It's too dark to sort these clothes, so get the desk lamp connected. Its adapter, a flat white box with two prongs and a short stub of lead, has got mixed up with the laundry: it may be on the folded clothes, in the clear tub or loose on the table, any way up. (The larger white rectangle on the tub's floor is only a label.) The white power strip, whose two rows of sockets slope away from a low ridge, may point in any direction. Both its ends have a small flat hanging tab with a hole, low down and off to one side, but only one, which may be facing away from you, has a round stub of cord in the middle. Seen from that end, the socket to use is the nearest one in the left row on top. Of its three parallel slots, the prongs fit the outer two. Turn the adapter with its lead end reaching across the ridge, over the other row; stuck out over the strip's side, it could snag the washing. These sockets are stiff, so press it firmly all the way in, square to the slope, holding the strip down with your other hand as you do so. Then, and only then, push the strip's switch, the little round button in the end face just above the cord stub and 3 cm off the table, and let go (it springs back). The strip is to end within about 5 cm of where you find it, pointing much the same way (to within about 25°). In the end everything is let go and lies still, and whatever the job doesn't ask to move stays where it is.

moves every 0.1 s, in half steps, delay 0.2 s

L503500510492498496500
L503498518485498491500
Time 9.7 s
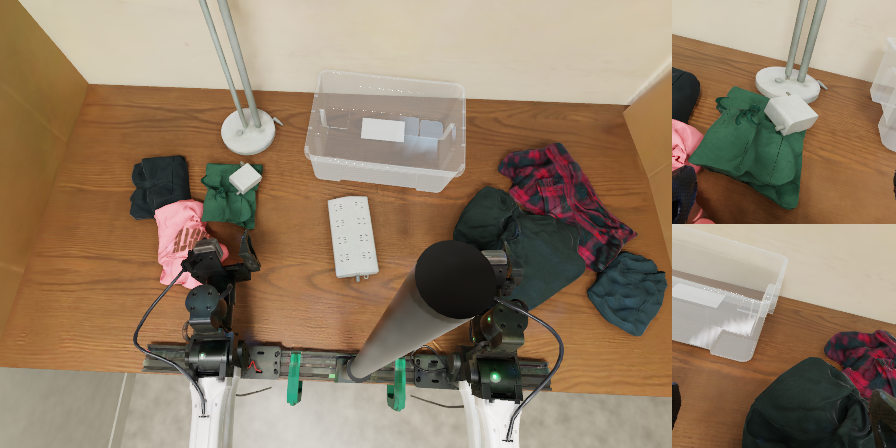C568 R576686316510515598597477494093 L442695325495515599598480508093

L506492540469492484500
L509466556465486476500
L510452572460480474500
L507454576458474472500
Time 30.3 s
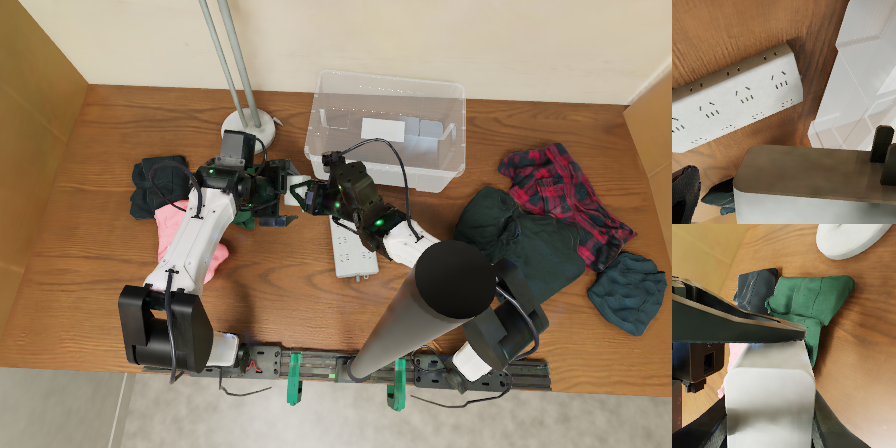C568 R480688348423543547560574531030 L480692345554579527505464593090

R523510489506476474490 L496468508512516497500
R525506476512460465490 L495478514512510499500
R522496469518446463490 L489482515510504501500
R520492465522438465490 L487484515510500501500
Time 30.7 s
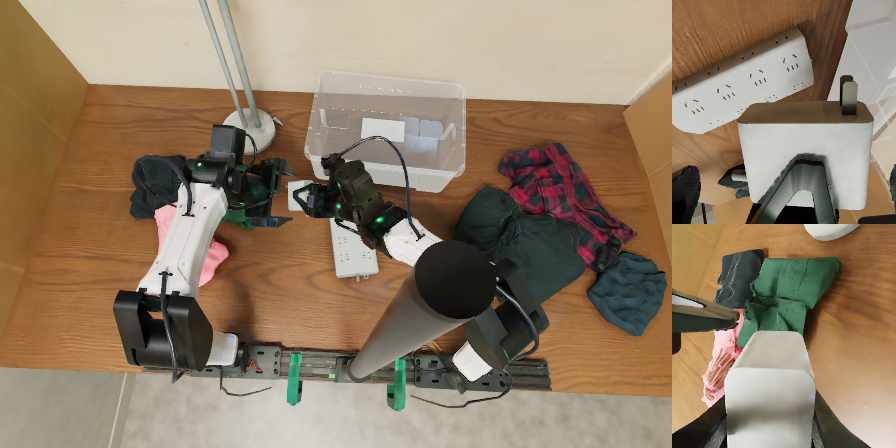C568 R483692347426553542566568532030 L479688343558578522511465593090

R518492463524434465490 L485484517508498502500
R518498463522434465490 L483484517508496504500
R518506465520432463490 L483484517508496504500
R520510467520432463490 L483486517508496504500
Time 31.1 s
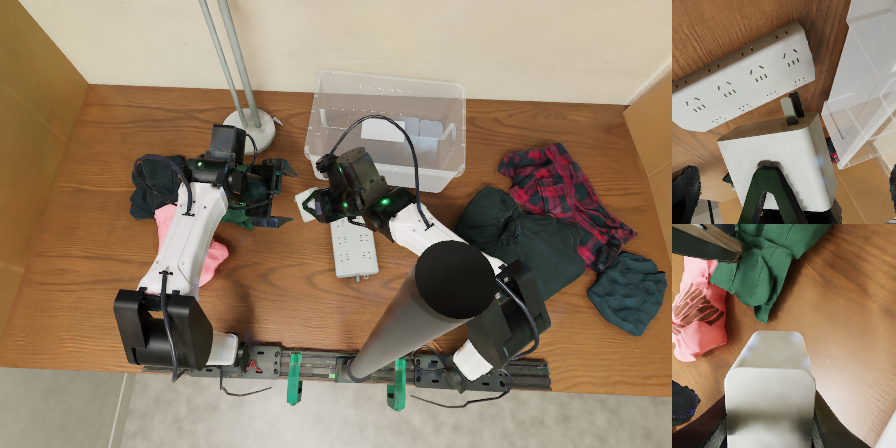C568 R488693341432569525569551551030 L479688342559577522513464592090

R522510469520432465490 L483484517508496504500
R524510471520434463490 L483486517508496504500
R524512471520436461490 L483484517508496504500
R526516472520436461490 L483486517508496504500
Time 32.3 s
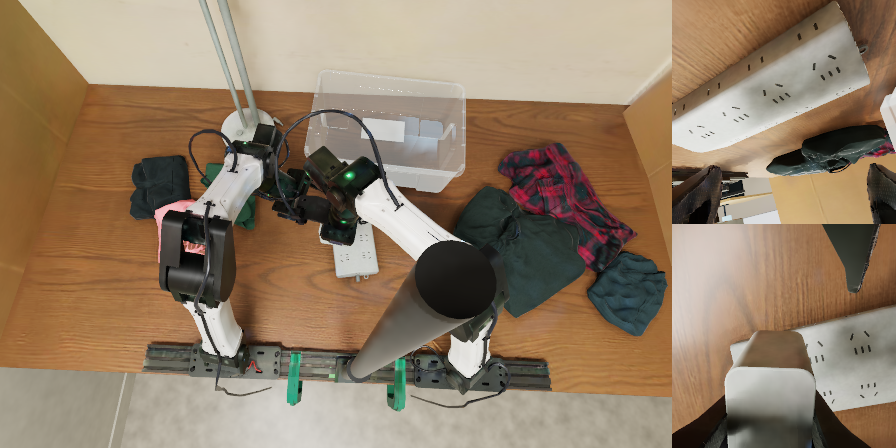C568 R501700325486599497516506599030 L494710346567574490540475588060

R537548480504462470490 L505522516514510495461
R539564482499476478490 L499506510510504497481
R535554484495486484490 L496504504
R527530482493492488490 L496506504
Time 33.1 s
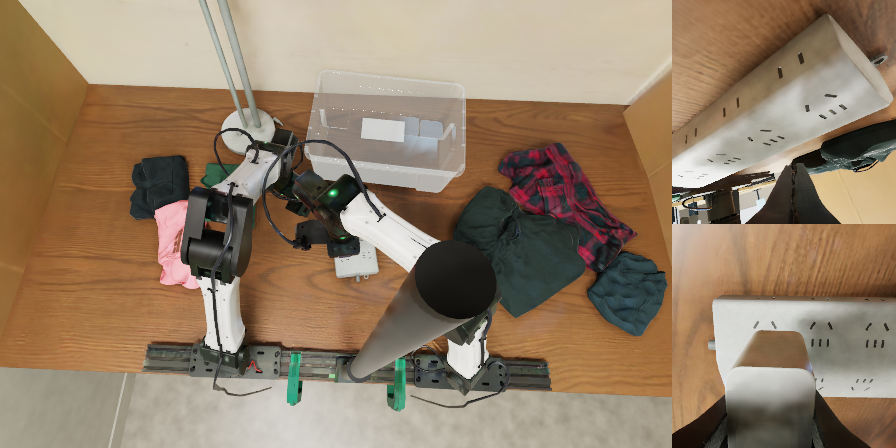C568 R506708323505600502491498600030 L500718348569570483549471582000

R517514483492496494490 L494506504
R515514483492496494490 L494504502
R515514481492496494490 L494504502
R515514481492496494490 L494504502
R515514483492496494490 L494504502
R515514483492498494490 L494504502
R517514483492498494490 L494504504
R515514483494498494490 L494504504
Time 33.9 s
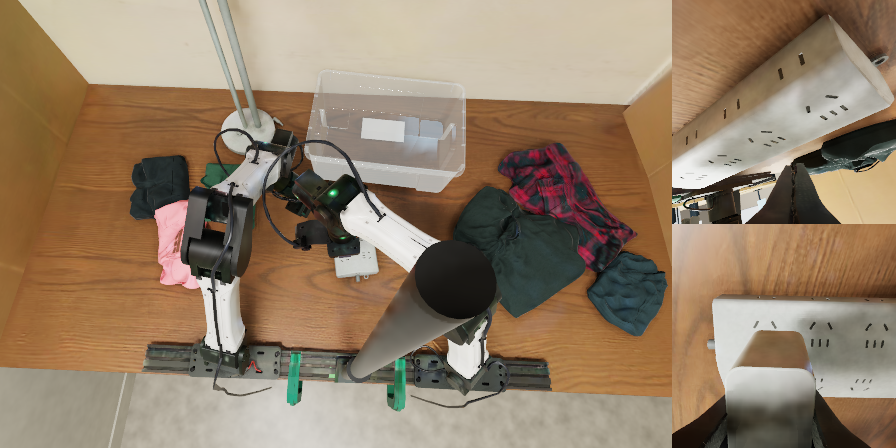C568 R506708323505600502491498600030 L500718348569570483550471582000

R515514483492498494490 L496502502
R517514483492498494490 L496502502
R517514483492498494490 L496502502
R515514481492498494490 L494502502
R515514481492498494490 L494502502
R515514483492498494490 L496502502
R515514483492498494490 L496502502
R515514483492498494490 L496502504
R515514483492498494490 L494502504
R515514483492498494490 L494502502
R513514483494498496490 L496502504
R509510487494498496490 L496502502
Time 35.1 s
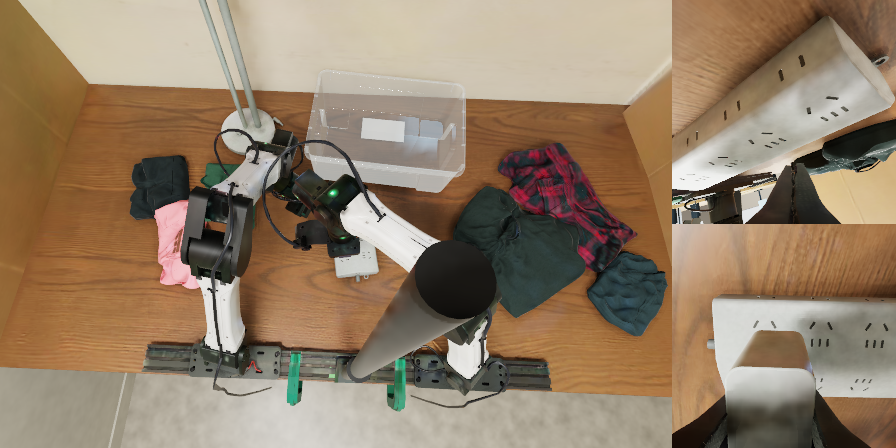C568 R506708322505600502491498600030 L500719348569570483550470581000

R506504492 L496502502
R502500496 L494502502
R502500496 L496502502
R510506495500500502490 L508508504
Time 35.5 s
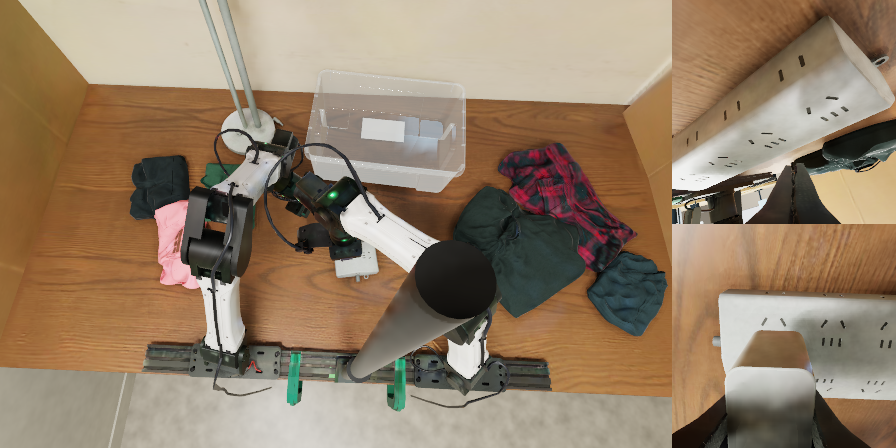C568 R508709321507600500490500600030 L500719348569570483550470581000

R518512495 L520514505
R518514493 L528520502
R516502499502502506490 L532526498494498504500
R510494503504502508490 L520528497492498504500
R508490502504500508490 L510530495492496504500
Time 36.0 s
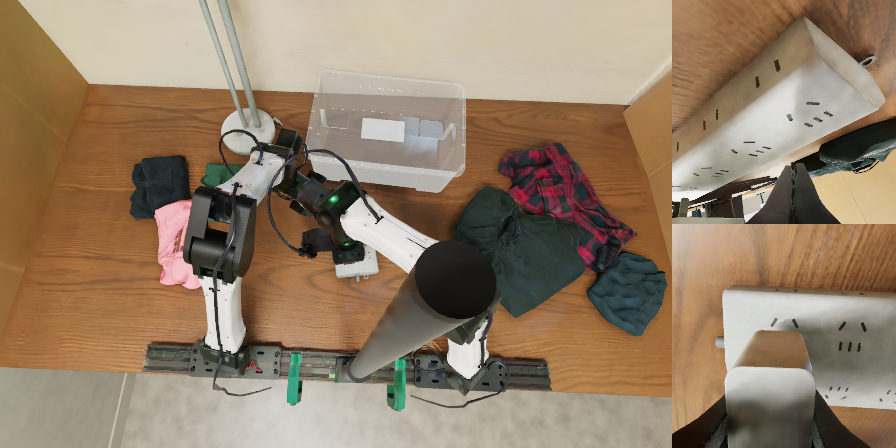C568 R510714320509600498490503599030 L503720349570570485550467580000

R504490502504500506490 L498534494492496508500
R504492502504500506490 L491540488491496511500
R504492502 L485548485489498515500
R504490500 L481552481487498517500
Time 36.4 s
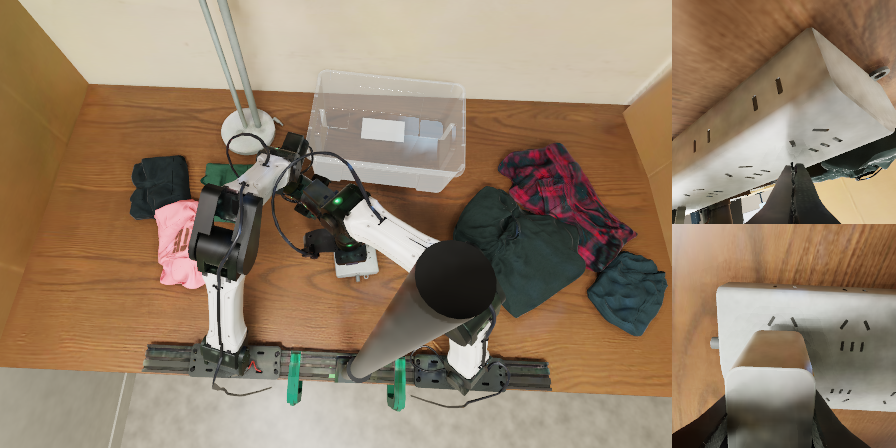C568 R511715320508600499490502599030 L505723349569570484550469581000

R504490500 L483552483487498517500
R504490500 L479562477485498521500
R504490500 L474570473483498523500
R504490500 L472578472481498525500
R504490502 L472578470481498525500
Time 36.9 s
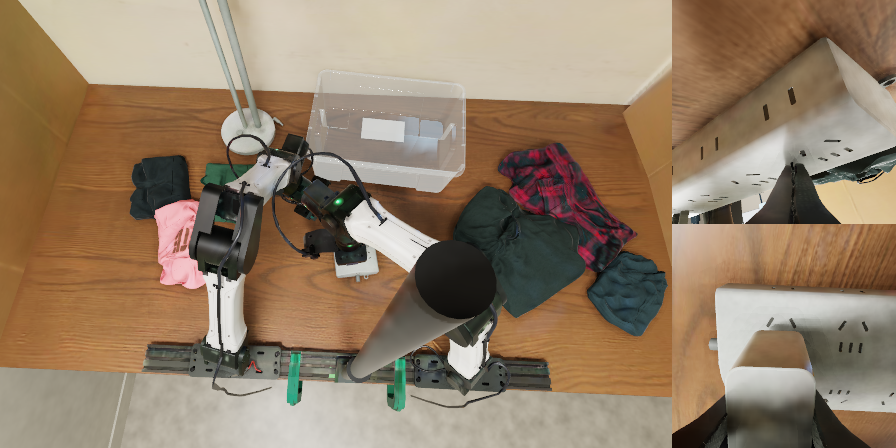C568 R511715320508600500490501599030 L504724348569571483550470581000

R502492502 L470582470482498527500
R498492502 L466588466480498529500
R498494500 L466592464480498531500
R496494500 L464598462478498533500
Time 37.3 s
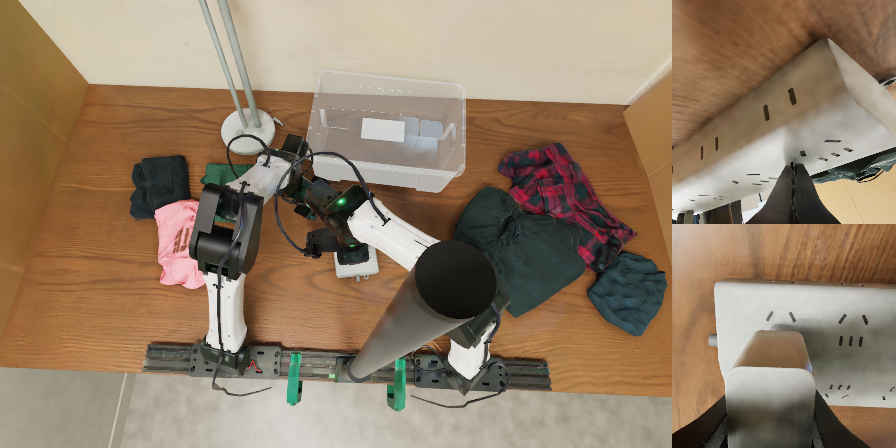C568 R512715320507600500490501600030 L504724348569570483550470581000

R496494500 L460602460478500535500
R496492500 L460604460478500535500
R496492500 L460604460478500535500
R496492500 L460604462478500535500
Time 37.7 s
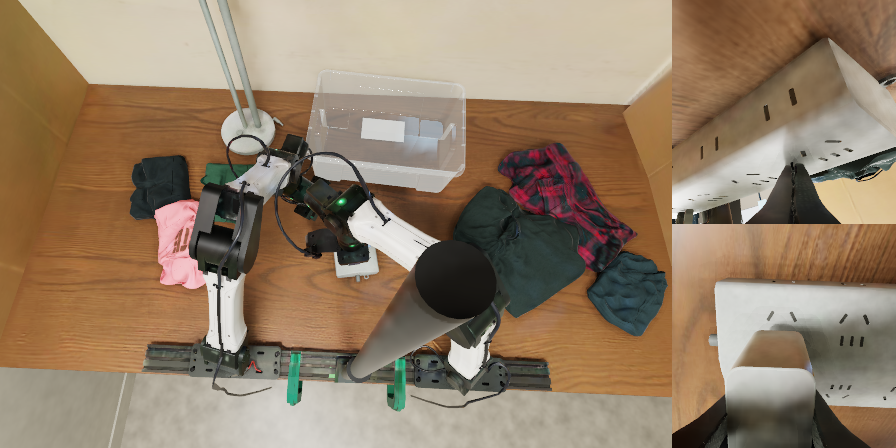C568 R512715320507600500490501600030 L504724348570570483550470581000

R496492500 L460604462480500537500
R496492500 L460604462480500537500
R496494500 L460604462480500539500
R496496500 L460604462480500539500
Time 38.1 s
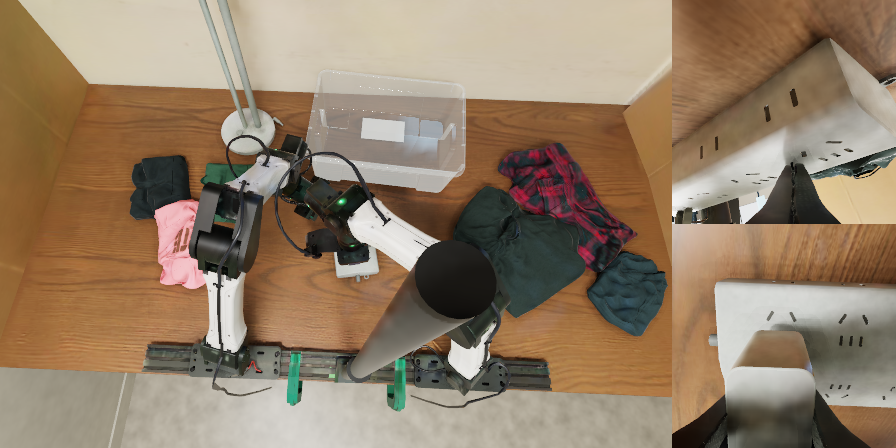C568 R512715320507600500490501600030 L505724348571569483549470582000

L460604462480500539500
L460604462480500539500
L460604462480500539500
R498500500 L460604462480500539500
R498500502 L460604462480500539500
L460604462480500539500
R496500502 L460604462480500539500
R496502502 L460604462480500539500
R496504502 L460604462480500539500
R498506502 L460604462480500539500
R498508500 L460604462480500539500
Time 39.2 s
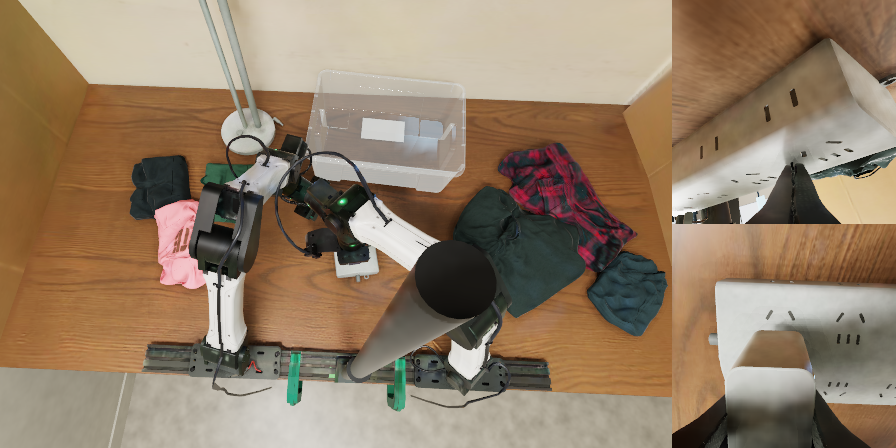C568 R512714320506600501490500600030 L505724348571569483549470582000

R500508500498500498490 L460604462480500539500
R502510498 L460604462480500539500
R502512498 L460604462480500539500
R502514498496500496490 L460604462480500539500
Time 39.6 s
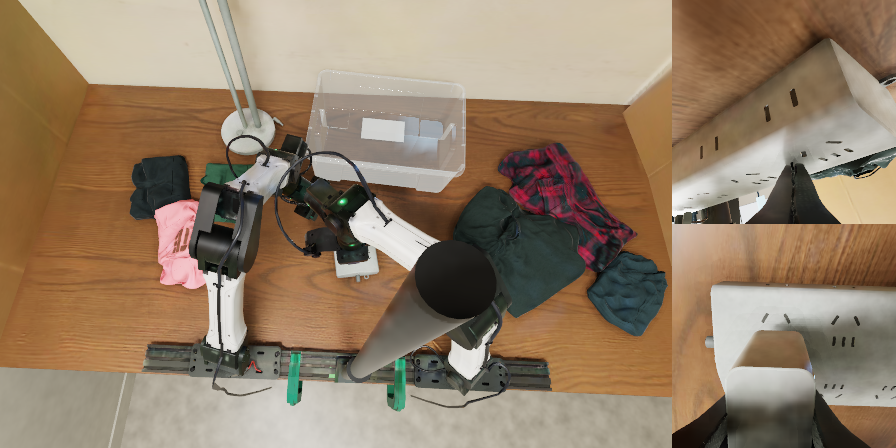C568 R511714321506600501490499600030 L505724348571569483549470582000

R502516498496500494490 L460604462480500539500
R502518498496500494490 L460604462480500539500
R502518498496500496490 L460604462480500539500
R502518498496500496490 L460604462480500539500
R502518498496500494490 L460604462480500539500
R502518498496500494490 L460604462480500539500
R502516498496500494490 L460604462480500539500
R502518498496500494490 L460604462480500539500
R502518498496500496490 L460604462480500539500
R502518498496500496490 L460604462480500539500
R502518498496500494490 L460604462480500539500
R502518498496500494490 L460604462480500539500
R502518498496500494490 L460604462480500539500
R502516498496500494490 L460604462480500539500
R502518498496500494490 L460604462480500539500
R500516500 L460604462480500539500
R500516498 L460604462480500539500
R500514500 L460604462480500539500
R502514500 L460604462480500539500
R502514500 L460604462480500539500
R500514500 L460604462480500539500
R500514500 L460604462480500539500
R500514500 L460604462480500539500
R500514500 L460604462480500539500
R500514500 L460604462480500539500
R500510500 L460604462480500539500
R500508500 L460604462480500539500
R500508500 L460604462480500539500
R502508500 L460604462480500539500
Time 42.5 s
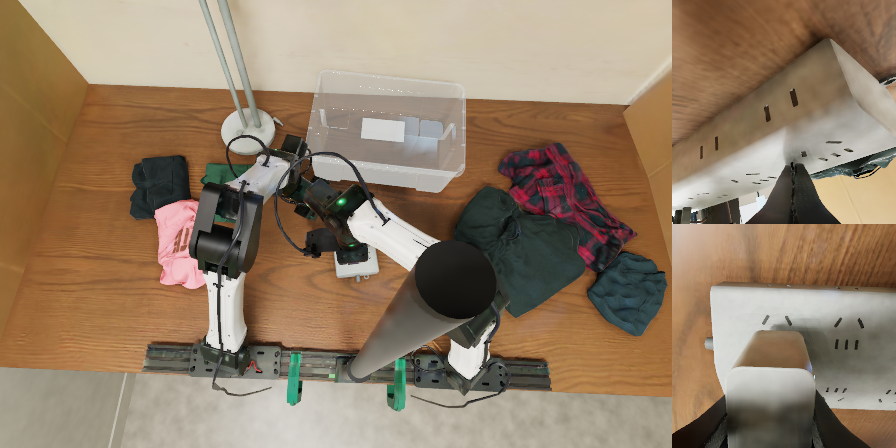C568 R511715321507600501490500600030 L505724348571569483549470582000

R502508500 L460604462480500539500
R502508500 L460604462480500539500
R502500500 L460604462480500539500
R500494500502500500490 L460604462480500539500
R500490500 L460604462480500539500
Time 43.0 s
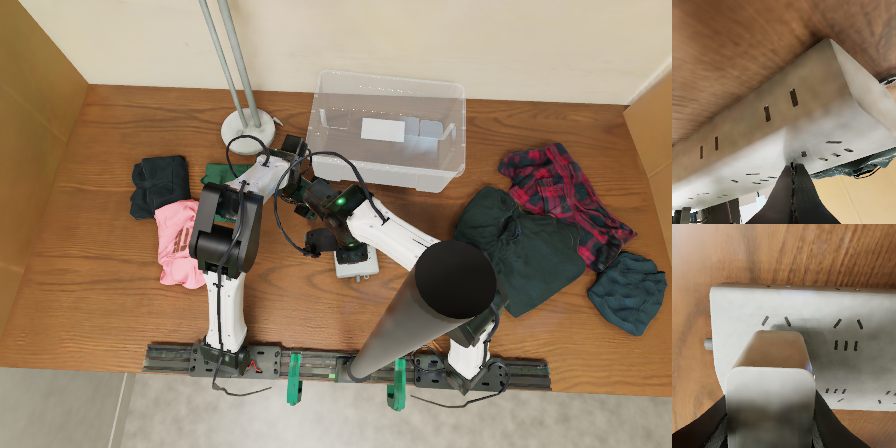C568 R511715321507600500490500600030 L505724348571569483549470582000

R502488500 L460604462480500539500
R502488500 L460604462480500539500
R502488502 L460604462480500539500
R502488502 L460604462480500539500
R502488502 L460604462480500539500
R502488502 L460604462480500539500
R502488502 L460604462480500539500
R502488502 L460604462480500539500
R500488504 L460604462480500539500
R498488504 L460604462480500539500
